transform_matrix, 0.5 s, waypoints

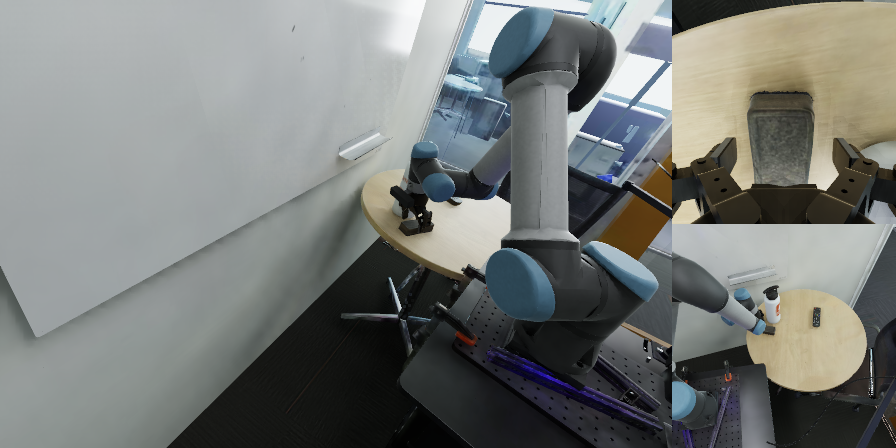R 316 456 30, 24 -10 -97, 38 93 0, 78. Camera -681 169 625, 71 42 -56, 61 -77 20
matrix: -0.894 0.378 0.241 0.316 0.365 0.926 -0.098 0.456 -0.260 0.001 -0.966 0.030; gripper: 0.078

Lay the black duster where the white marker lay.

matrix: -0.895 0.379 0.236 0.316 0.366 0.925 -0.102 0.453 -0.257 -0.005 -0.966 0.026
